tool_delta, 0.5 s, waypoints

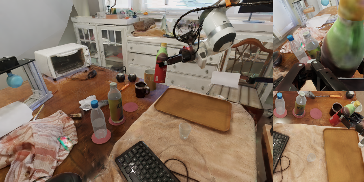R 106 268 669, -95 28 -11, -1 34 94, 57. Camera 532, -1 53 85, 100 2 0

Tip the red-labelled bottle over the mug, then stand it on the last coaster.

R524529576497513550460
